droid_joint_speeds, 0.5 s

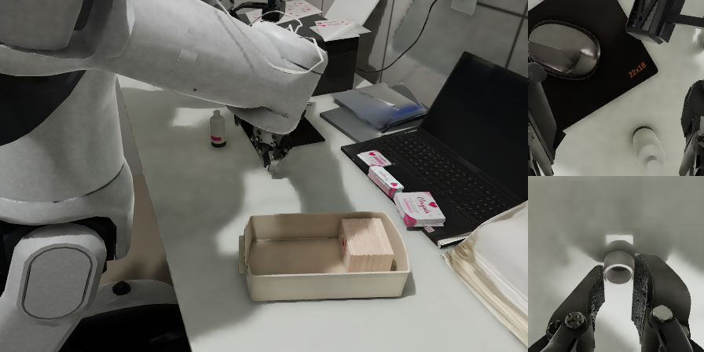R joints -20 -96 -6 -60 -15 35 73, 360 85 20, 0 0 -100, 59 -81 0, 18. L joints 85 -47 -84 -126 42 -5 -71, 391 228 183, 49 -33 -81, -56 -83 0, 84. Camera 58 -647 551, 30 76 -58, 93 -36 0

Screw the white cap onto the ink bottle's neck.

[0.14, 0.46, 0.15, -0.80, 0.00, 0.08, -0.08, 1.00, 0.24, 0.00, -0.15, 0.17, -0.19, -0.66, 0.56, 0.40]
